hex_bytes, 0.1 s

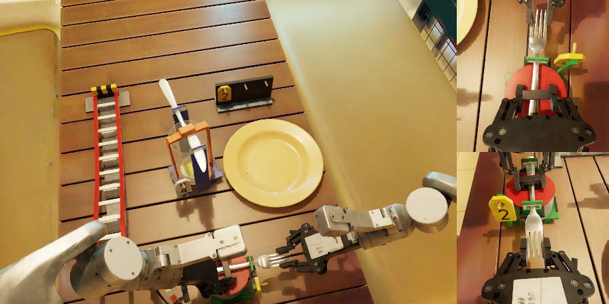R 108 729 193, -86 48 -16, -18 1 98, 21. L -6 721 168, 61 77 18, 27 1 -96, 34. Camera 809, 0 87 50, 100 0 0

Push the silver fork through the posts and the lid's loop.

8008008008008008007B4800800800800800800FFF
